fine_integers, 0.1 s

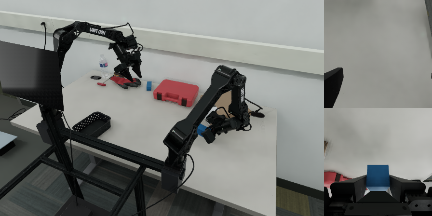R 333 -351 104, 17 71 -69, -97 23 1, 40. L 349 56 316, -16 -62 -77, -98 1 20, 79. Camera -496 -500 844, 73 35 -59, 43 -90 0
33262,-35067,10400,-14994,19081,6530,3973,34932,5625,31568,18198,-17065,4373,7860

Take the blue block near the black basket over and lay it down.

33192,-37738,8147,-14788,19264,6363,2410,34923,5628,31567,18203,-17061,4381,7980
